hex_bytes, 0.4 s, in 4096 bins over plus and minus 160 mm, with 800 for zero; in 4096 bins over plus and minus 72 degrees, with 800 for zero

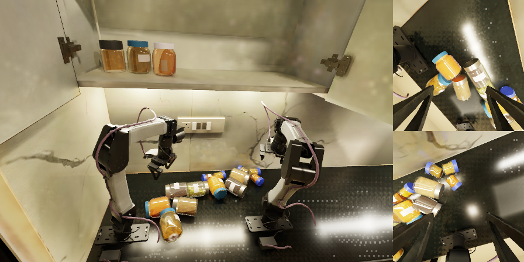R 416 533 727, 6 97 24, 97 0 -22, 89. L -129 558 630, -12 99 -6, 39 10 92, 89. Camera 758, 3 47 88, 100 -6 0

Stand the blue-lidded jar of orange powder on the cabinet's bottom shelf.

8008008008008008000009C278FA95A117465D7000
